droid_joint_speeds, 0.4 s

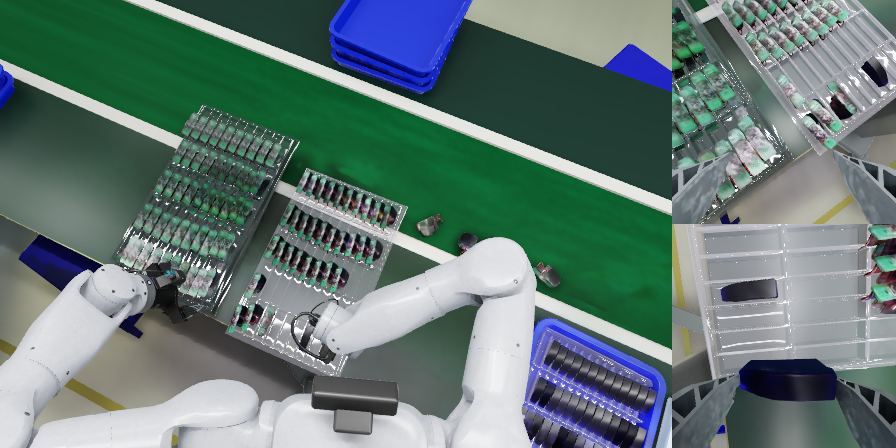R joints -1 -78 -31 -122 137 36 -60, 202 29 110, 9 2 -100, 91 -40 8, 65. L joints 67 30 -30 -118 -58 9 -37, 255 377 205, 26 -33 -91, -79 -62 0, 82. Camera 65 31 1258, 35 2 -94, 9 -100 1

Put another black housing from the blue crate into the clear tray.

[-0.23, -0.61, -0.11, 0.53, 0.08, 0.03, -0.13, 0.40, 0.00, 0.00, 0.00, 0.00, 0.00, 0.00, 0.00, 0.00]
